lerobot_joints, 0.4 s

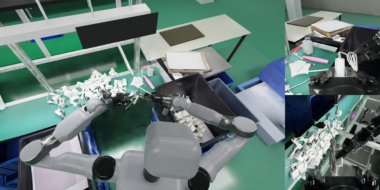R joints -137 -43 97 108 -22 10 5, 504 109 244, 31 91 -26, -29 35 89, 67. L joints 152 4 -123 -122 -93 27 7, 507 161 232, 65 -63 -44, -66 -74 8, 25. Camera -93 48 1134, 56 3 -83, 10 -99 3
{"right_j1.pos": -136.8, "right_j2.pos": -43.2, "right_j3.pos": 97.3, "right_j4.pos": 107.6, "right_j5.pos": -22.4, "right_j6.pos": 10.5, "right_j7.pos": 5.4, "right_grip.pos": 76, "left_j1.pos": 152.4, "left_j2.pos": 4.5, "left_j3.pos": -123.2, "left_j4.pos": -121.6, "left_j5.pos": -92.8, "left_j6.pos": 26.9, "left_j7.pos": 6.6, "left_grip.pos": 28}

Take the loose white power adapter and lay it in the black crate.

{"right_j1.pos": -139.1, "right_j2.pos": -50.0, "right_j3.pos": 98.3, "right_j4.pos": 103.7, "right_j5.pos": -21.5, "right_j6.pos": 7.5, "right_j7.pos": 5.0, "right_grip.pos": 75, "left_j1.pos": 152.4, "left_j2.pos": 4.5, "left_j3.pos": -123.2, "left_j4.pos": -121.6, "left_j5.pos": -92.8, "left_j6.pos": 26.8, "left_j7.pos": 6.6, "left_grip.pos": 0}
